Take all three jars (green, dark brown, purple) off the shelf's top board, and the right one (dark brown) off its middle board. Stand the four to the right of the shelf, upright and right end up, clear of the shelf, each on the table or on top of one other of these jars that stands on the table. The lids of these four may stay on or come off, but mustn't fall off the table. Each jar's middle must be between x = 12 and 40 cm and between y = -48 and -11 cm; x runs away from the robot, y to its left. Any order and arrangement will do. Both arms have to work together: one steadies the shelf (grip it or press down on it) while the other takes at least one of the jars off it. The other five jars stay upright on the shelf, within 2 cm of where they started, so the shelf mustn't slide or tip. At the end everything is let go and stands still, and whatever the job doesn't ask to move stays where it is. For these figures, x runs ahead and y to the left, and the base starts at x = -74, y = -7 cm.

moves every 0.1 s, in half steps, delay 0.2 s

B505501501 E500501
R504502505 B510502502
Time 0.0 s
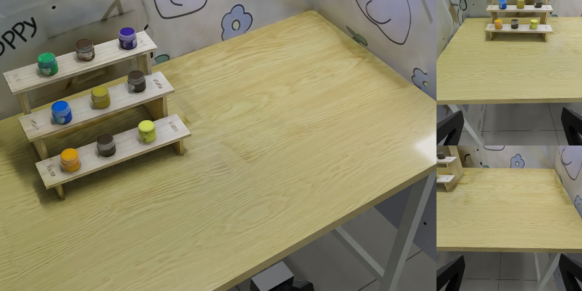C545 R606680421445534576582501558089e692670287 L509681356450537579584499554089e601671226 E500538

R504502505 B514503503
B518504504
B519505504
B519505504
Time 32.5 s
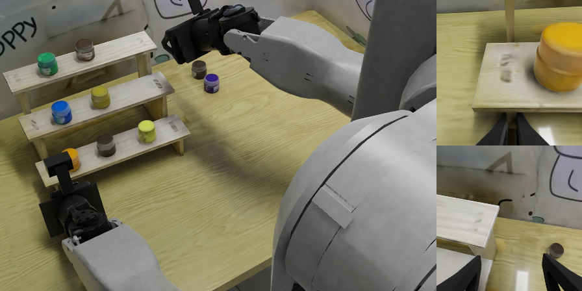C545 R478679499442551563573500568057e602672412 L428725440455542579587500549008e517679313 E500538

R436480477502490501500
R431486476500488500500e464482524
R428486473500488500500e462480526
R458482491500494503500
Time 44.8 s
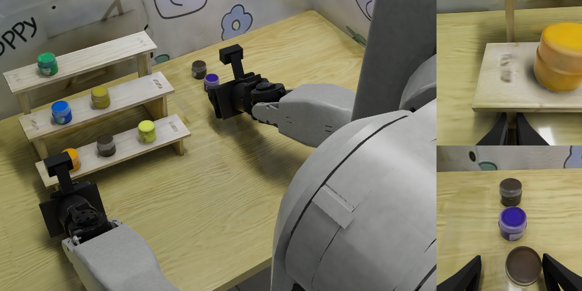C545 R503720509458550576588500548057e614674407 L428725440455542579587500549008e517679313 E500538

R459406462502486501500
R446410467502486501500
R435418468500486500500e468498504
R419420468502484501500e449498507
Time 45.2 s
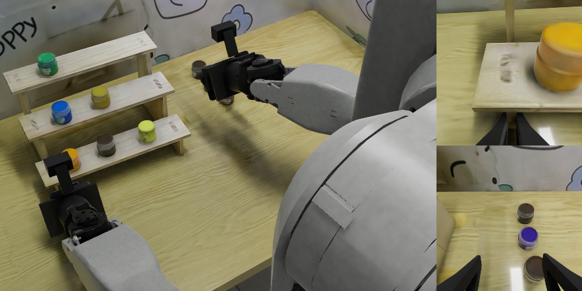C545 R498703502454550573585500553057e615674407 L428725440455542579587500549008e517679313 E500538

R406422465502484504500
R414438469502486501500
R427450477502490501500
R435458481502492501500
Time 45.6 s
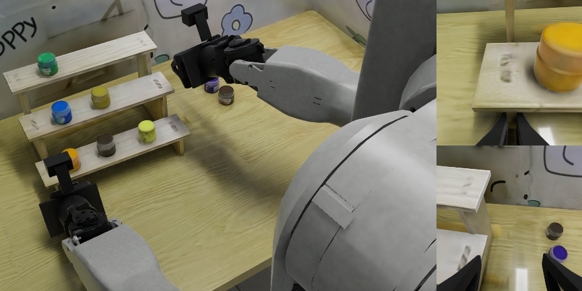C545 R483690495447551568579500562057e607674408 L428725440455542579587500549008e517679313 E500538

R435464481502490501500
R432470479500490500500
R432470481500490500500
R429472482502490501500
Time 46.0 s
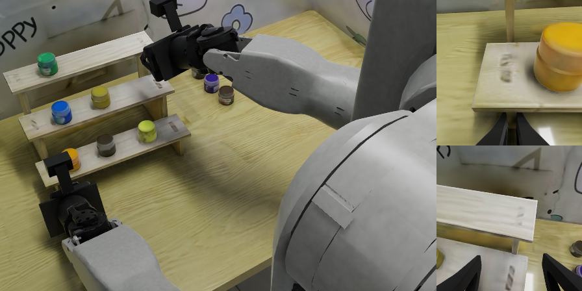C545 R469682490442550564574501567057e598672411 L428725440455542579587500549008e517679313 E500538

R427474480503490500500
R430476480503490500500
R429478476502490501500
R429480479502492501500
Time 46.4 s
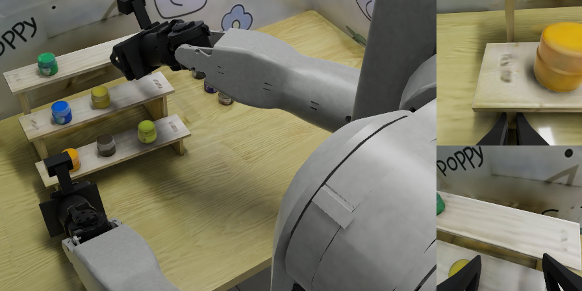C545 R456679485437550559569500572057e589670413 L428725440455542579587500549008e517679313 E500538

R432484479500492500500
R455486485500494500500
R464488490502496501500
R465494491502496501500e478486513
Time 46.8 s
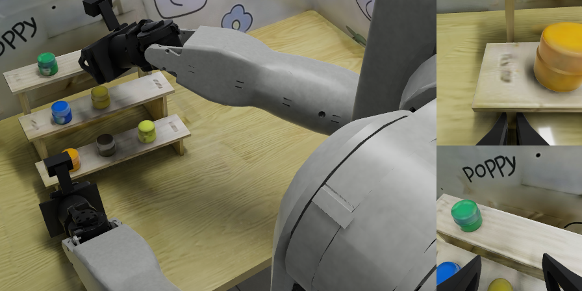C545 R443676480434551555564501577057e580666414 L428725440455542579587500549008e517679313 E500538

R465498491e477484515
R470492495502496501500
R476488498
R486492501
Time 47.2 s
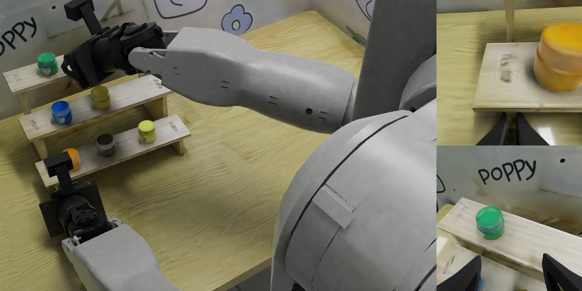C545 R436677477432551553561500579057e575664415 L428725440455542579587500549008e517679313 E500538

R487496500
R487498497
R484496497
R483494496
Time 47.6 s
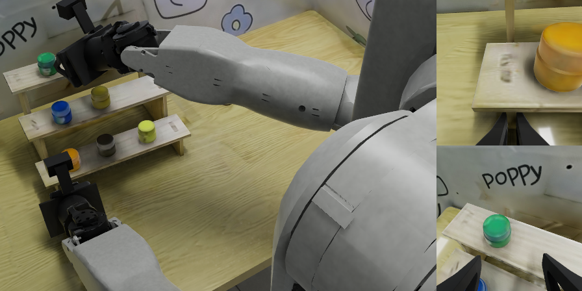C545 R433676477432551553561500579057e573663416 L428725440455542579587500549008e517679313 E500538

R483494496
R488494498
R494494500
R497494503
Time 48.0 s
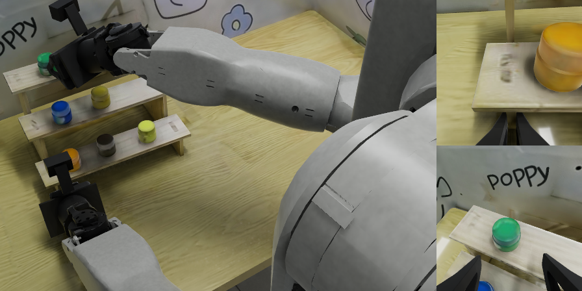C545 R430676475431551552561501580057e571662415 L428725440455542579587500549008e517679313 E500538

R499496504
R499496504
hold
hold
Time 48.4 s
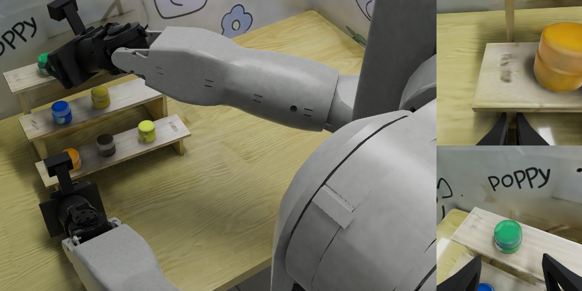C545 R430676475431550552561501579057e570662415 L428725440455542579587500549008e517679313 E500538

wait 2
R485510508
R474520515
R469518515
R472510511
R479506506
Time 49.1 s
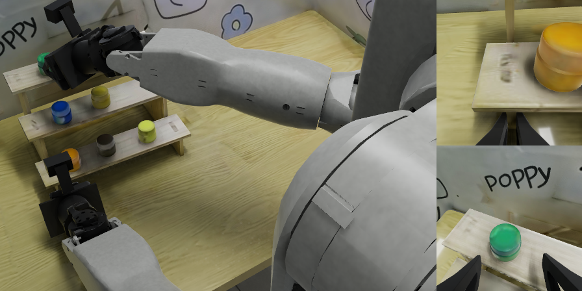C545 R427679478432550553562500579057e567660416 L428725440455542579587500549008e517679313 E500538

R485506505
R486508507
R488508508
R488506505
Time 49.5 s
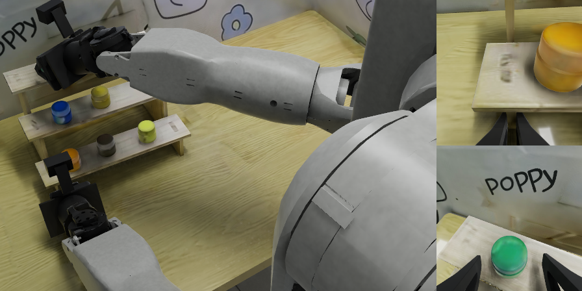C545 R423680480432550553561500579057e563658416 L428725440455542579587500549008e517679313 E500538

R488504505e491486513
R489504504e491486516
R495500506
R499498507
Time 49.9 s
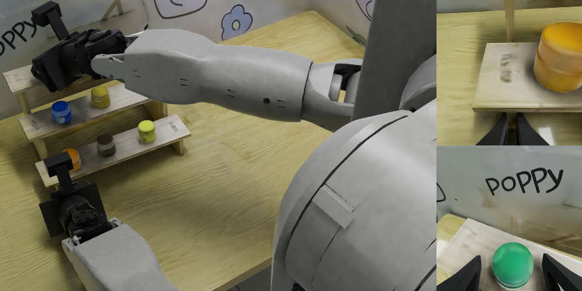C545 R421682480431550553561500579057e561656417 L428725440455542579587500549008e517679313 E500538

R503502505
R503502505
R502502504
R502502504
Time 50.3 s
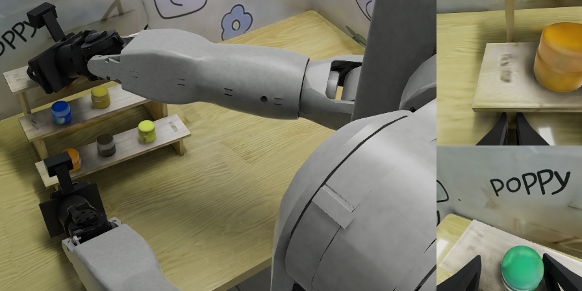C545 R420682480431550552560500580057e561655418 L428725440455542579587500549008e517679313 E500538

R503502503
hold
hold
hold
hold
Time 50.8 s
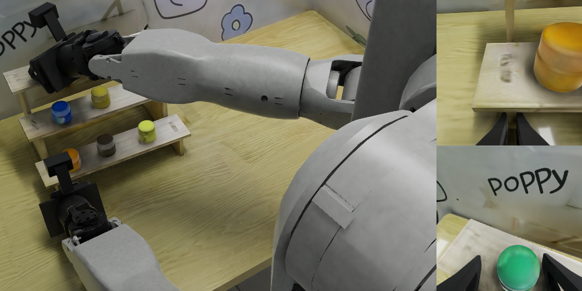C545 R420682480431550553561500580057e561655418 L428725440455542579587500549008e517679313 E500538

hold
R500500500498500499460
R500500500498500499460
R500498500500500500460
R498498499500500500467
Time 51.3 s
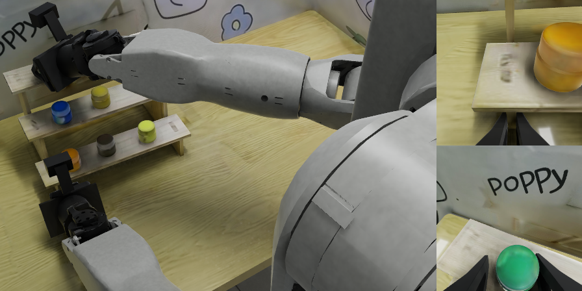C545 R420682481431550552561500580039e561655418 L428725440455542579587500549008e517679313 E500538

R500500500501500498467
R500500500500500500467
R505472497
R511448493
R508456496
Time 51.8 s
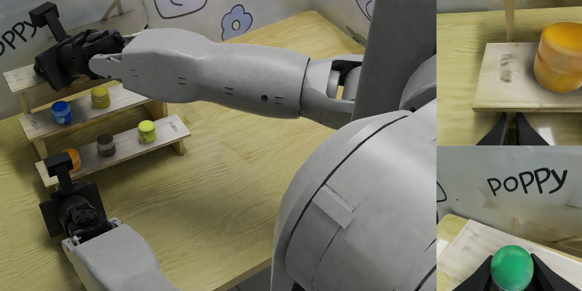C545 R420682480432551552561500579034e561655418 L428725440455542579587500549008e517679313 E500538

R504484501
R503504503
R504508501
R503506500
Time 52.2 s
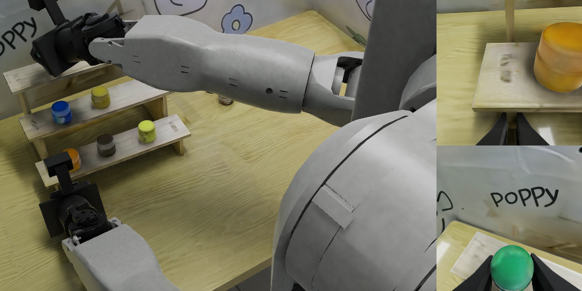C545 R421674480430549553561501580034e562655419 L428725440455542579587500549008e517679313 E500538

hold
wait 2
R522502505
R542502512
R565506519501504498490
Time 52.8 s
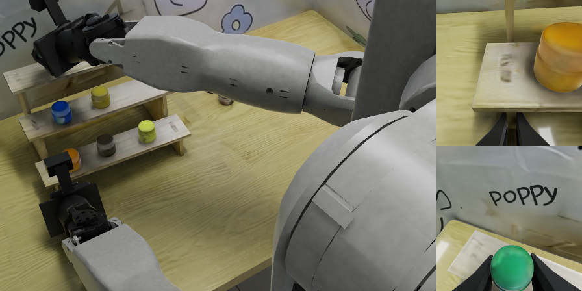C545 R421674480431550552561500580034e563656419 L428725440455542579587500549008e517679313 E500538

R577506526501508498490
R568504521500508500490
R565506516500508500490
R568504516500508500490
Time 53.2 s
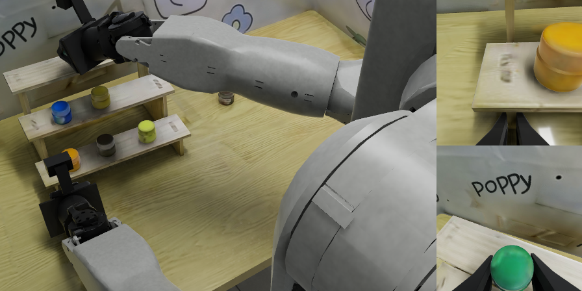C545 R434675484433550555563499577034e572660420 L428725440455542579587500549008e517679313 E500538

R571504513500508500490
R548506509
R549508513500506500490
R559506514500508500490
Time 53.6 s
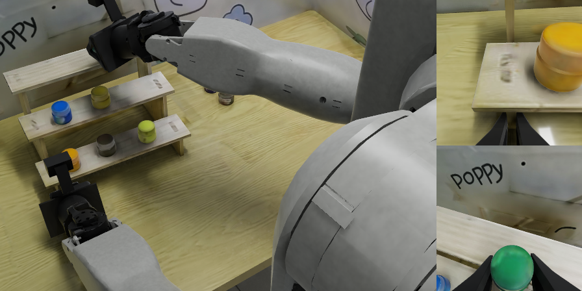C545 R446676487436550559568499574034e582665419 L428725440455542579587500549008e517679313 E500538

R569502517502510501490
R549510510500506500490
R550516509498506499490
R559512511500508500490
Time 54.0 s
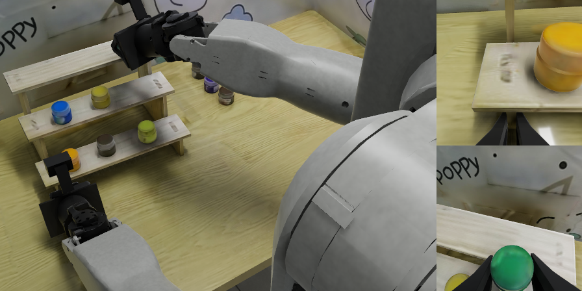C545 R457677490440550562572499570034e590667418 L428725440455542579587500549008e517679313 E500538

R568506513502510501490
R548512509
R549520510500506500490
R558518512499508502490
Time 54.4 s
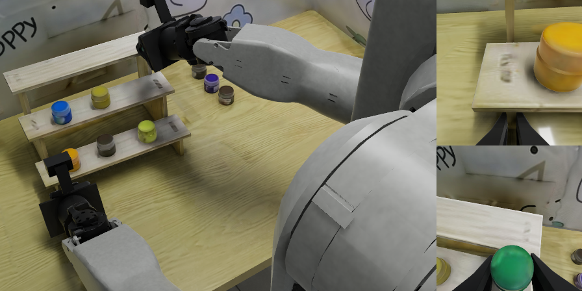C545 R469680492444551565575499566034e598670416 L428725440455542579587500549008e517679313 E500538

R566514515500510503490
R548516509500506500490
R547524506500506500490
R555524510502508501490
